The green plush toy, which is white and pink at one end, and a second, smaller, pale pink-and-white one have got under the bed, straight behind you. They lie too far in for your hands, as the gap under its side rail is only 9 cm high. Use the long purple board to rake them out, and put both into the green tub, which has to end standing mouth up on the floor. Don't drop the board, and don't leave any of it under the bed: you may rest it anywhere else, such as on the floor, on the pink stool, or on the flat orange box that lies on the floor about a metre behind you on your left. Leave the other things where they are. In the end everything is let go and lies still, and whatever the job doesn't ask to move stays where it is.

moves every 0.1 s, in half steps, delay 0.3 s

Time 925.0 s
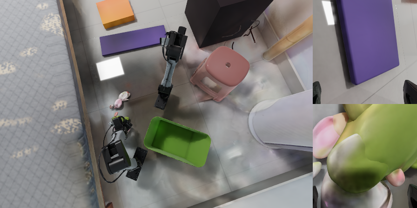C579 R437785256483597515565500576094 L520767434450568554497437577086

R500516487493500494500
R500516489496500495500
R501516491496500495500
R500516489496500495495
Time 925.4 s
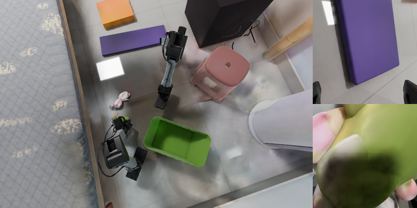C579 R436789255483598514565500576094 L520767434450568554497437577086

R501512491496500495495
R499504498497500497492
R500502500499500498492
R499500503500500500492
R499498503500500500492
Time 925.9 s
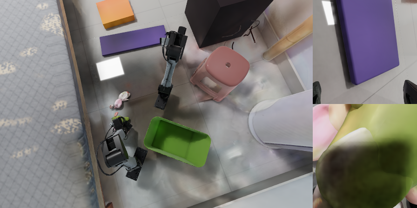C579 R436791254485598512565501576089 L520767434450568554497437577086

R499498503500500500492
R499498503500500500492
R498498505501500502492
R498498505501500502492
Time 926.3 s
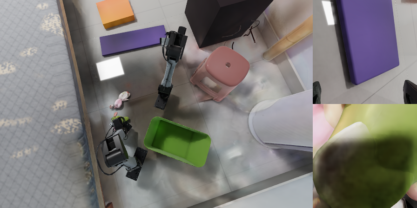C579 R437791254485598512565500576079 L520767434450568554497437577086

R498498505501500502495
R498498505500500500495
R498474505500500500506
R499448503
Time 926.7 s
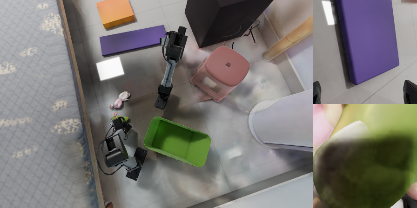C579 R437791254485598512565500576076 L520767434450568554497437577086

R496418508
R490396521513500506500
R488388530515500507500
R488388526513500506500
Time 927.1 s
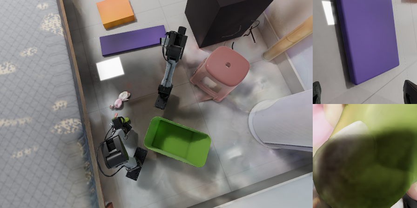C579 R438788251488599506565503576076 L520767434450568554497437577086

R490422521513500506500
R490454521513500506500
R494480513508500504500
R496486508
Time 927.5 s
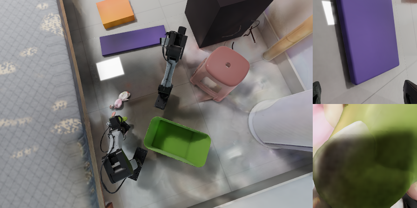C579 R437773253487599508565502576076 L520767434450568554497437577086

R496486508
R496486508
R496486508
R496488508
R498492505
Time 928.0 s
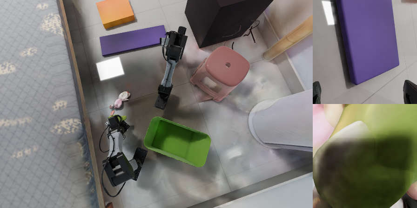C579 R437770254486598510565501576076 L520767434450568554497437577086

R499496503
hold
hold
hold
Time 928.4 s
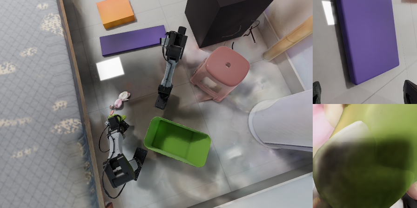C579 R436769255485598512565500576076 L520767434450568554497437577086

R527468509500516500500
R553436517503532501500
R570412529507544502500
R576406534510548503500
R580414526509550501500
R583420518506550500500
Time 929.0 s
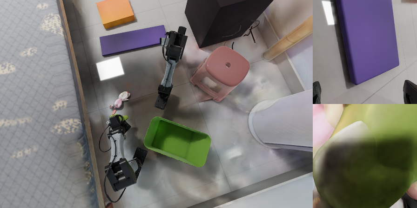C579 R441762254487598512571501570076 L520767434450568554497437577086

R583426512504550500500
R584430509504550499500
R583440499504550499500
R581448496501550497500
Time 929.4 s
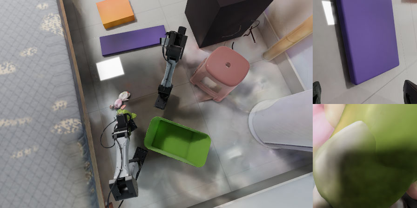C579 R454747257490598518587500549076 L520767434450568554497437577086

R581458487499550496500
R582466485497550497500
R584472480496552495500
R585476477496552495500
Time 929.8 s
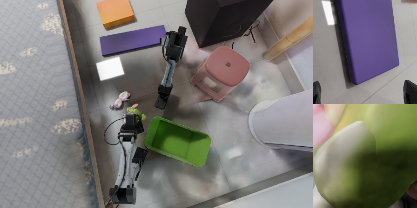C579 R467736256495598521597500525076 L520767434450568554497437577086

R586482473494548496500
R589486469494546496500
R566492478494534496500
R566496476494530496500
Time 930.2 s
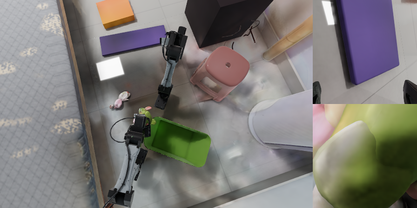C579 R480731253502598519600499497076 L520767434450568554497437577086

R573500471493532498500
R574502471492530496500
R576506468490528497500
R579510465489526498500
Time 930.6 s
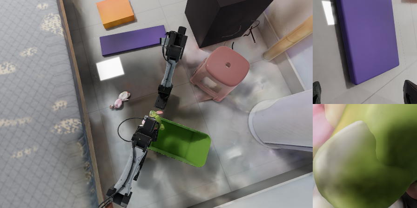C579 R491728248507598516597497477076 L520767434450568554497437577086

R580512462489524498500
R579516460490524497500
R580518458490524495500
R577518459490524495500
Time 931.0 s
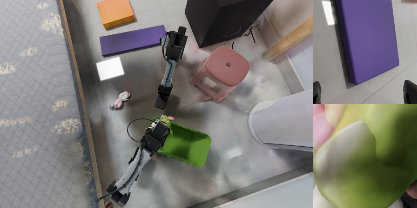C579 R503727243511598513591495459076 L520767434450568554497437577086

R580522462491524493500
R584526463492526490500
R576528464491524493500
R572542463490524495500
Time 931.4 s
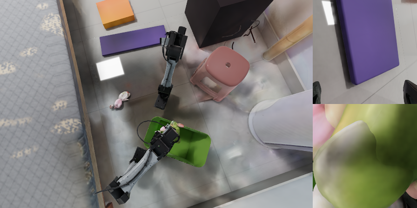C579 R515729236515599508583492445076 L520767434450568554497437577086

R571552467490524497500
R563558468491522499500
R548576469491518505500
R540590470493514511500
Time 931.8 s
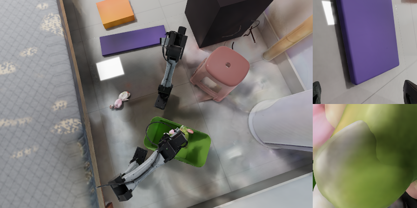C579 R527731231522598505574487434076 L520767434450568554497437577086

R528600471493512515500
R514610476495506521500
R504612482498500522500
R496612484500498523500
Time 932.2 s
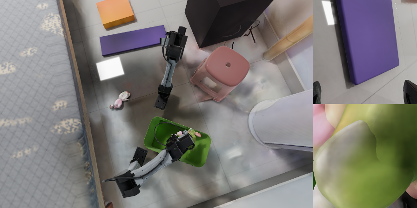C579 R538738229525597503567485427076 L520767434450568554497437577086

R486616486501496525500
R479618490503494525500
R475616490503492525500
R471616491505492524500
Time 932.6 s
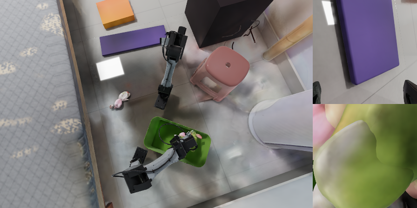C579 R542751227520598502565488425076 L520767434450568554497437577086

R471614491507490519500
R468608493506490517500
R463584492504492518500
R468574495503492514500
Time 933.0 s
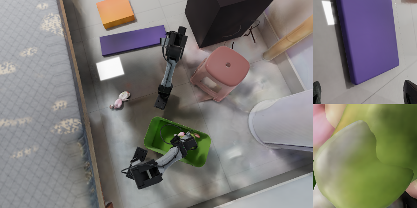C579 R543767228515599506568494427076 L520767434450568554497437577086

R479568495505492509500
R481568494505492509500
R475562494503492509500
R473556497503492509500
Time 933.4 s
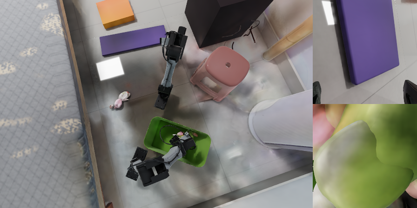C579 R543776228515598509570496428076 L520767434450568554497437577086

R473552497503494509500
R471552498504494511500
R471550496504494511500
R471550496504492511500
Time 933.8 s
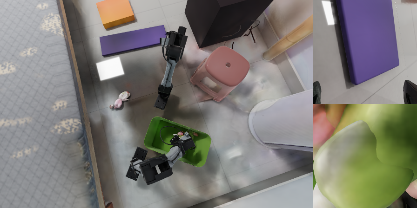C579 R544780229516598511571496429076 L520767434450568554497437577086

R470548494503494509500
R470542494504494511500
R468536493502496512500
R468534493502496512500
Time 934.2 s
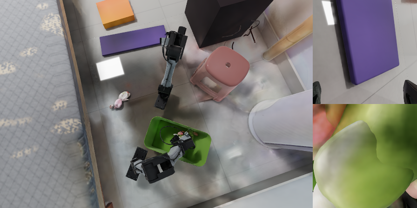C579 R545783229517598512572496430076 L520767434450568554497437577086

R468532493502496512500
R468534493500496513500
R472526493500496511500
R483516495500498506500
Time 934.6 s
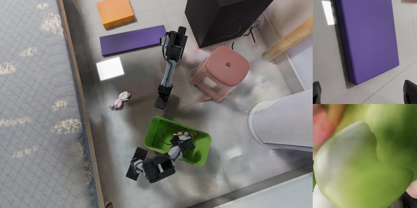C579 R545784229517598513572497431076 L520767434450568554497437577086

R494506496
R499502496
R500502496
R500502496
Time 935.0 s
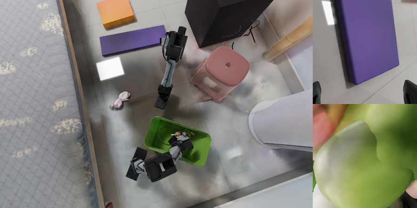C579 R541787229512598515574501432076 L520767434450568554497437577086

R500502496
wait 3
R499500498499500498523
R499500498499500498523
R499500498498500501513
hold
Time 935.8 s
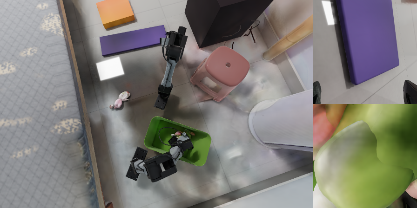C579 R541788229512598515573501432085 L520767434450568554497437577086

hold
hold
R505464502
R508432504
